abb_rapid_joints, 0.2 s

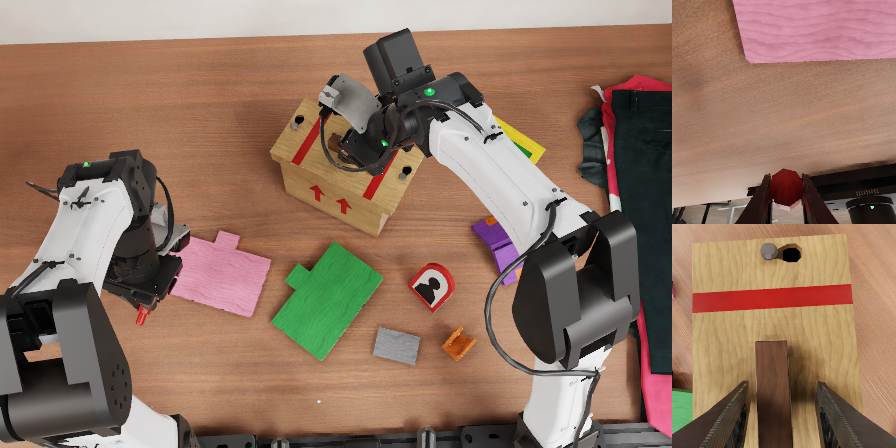R joints 23 117 100 -48 -16 -28, 431 -7 152, 27 42 -87, 83 -56 -2, 40. L joints 6 100 66 -75 -10 23, 221 301 87, -34 13 -93, -33 -95 -1, 17. Camera 24 31 896, 36 -1 -93, -4 -100 0
T_ROB_R: MoveAbsJ [23.5,116.8,99.6,-48.0,-15.8,-28.4], vmax, fine, tool0;
T_ROB_R: g_MoveTo 40.0;
T_ROB_L: MoveAbsJ [5.7,100.3,66.0,-75.0,-9.8,22.8], vmax, fine, tool0;
T_ROB_L: g_MoveTo 17.0;

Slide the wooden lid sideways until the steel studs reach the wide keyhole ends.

T_ROB_R: g_MoveTo 39.3;
T_ROB_L: MoveAbsJ [7.8,103.5,60.9,-72.2,-13.0,23.8], vmax, fine, tool0;
T_ROB_L: g_MoveTo 0.0;
